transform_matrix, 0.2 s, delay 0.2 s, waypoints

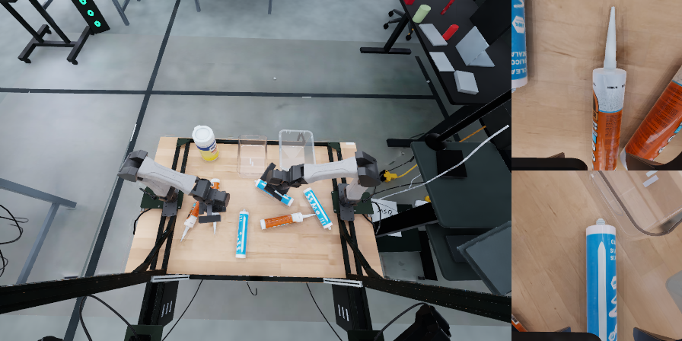R 30 -109 84, 18 30 -94, 86 -52 0, 73. L -13 215 94, -1 -6 -100, -11 99 -5, 73. Camera -291 23 1052, 41 0 -91, 2 -100 2
right matrix: 0.484 0.857 0.179 0.030 0.804 -0.516 0.296 -0.109 0.346 0.000 -0.938 0.084; gripper: 0.073
left matrix: -0.994 -0.113 -0.012 -0.013 -0.112 0.992 -0.055 0.215 0.019 -0.054 -0.998 0.094; gripper: 0.073

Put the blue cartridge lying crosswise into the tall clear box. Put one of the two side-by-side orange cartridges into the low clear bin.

right matrix: 0.484 0.857 0.177 0.030 0.808 -0.516 0.284 -0.109 0.335 0.005 -0.942 0.084
left matrix: -0.996 -0.095 0.003 -0.013 -0.095 0.995 0.007 0.226 -0.003 0.007 -1.000 0.084
